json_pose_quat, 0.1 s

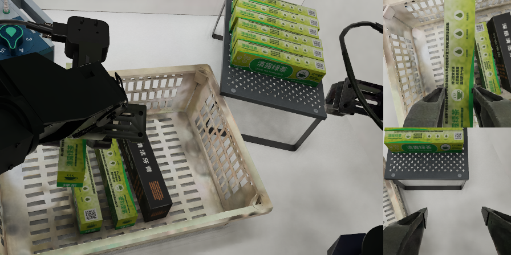R 221 -246 267, 59 -16 -79, -26 -97 0, 69. L 210 171 208, 37 3 -93, -6 -100 -6, 26. Camera -118 201 713, 54 -31 -78, -18 -95 26
{"right": {"position": [0.221, -0.246, 0.267], "rotation": [0.043, 0.939, -0.123, 0.319], "gripper": 0.069}, "left": {"position": [0.210, 0.171, 0.208], "rotation": [0.023, -0.981, 0.036, -0.189], "gripper": 0.026}}

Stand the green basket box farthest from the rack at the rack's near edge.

{"right": {"rotation": [0.043, 0.939, -0.122, 0.319]}, "left": {"position": [0.223, 0.142, 0.225], "rotation": [0.002, -0.975, 0.121, -0.186], "gripper": 0.000}}
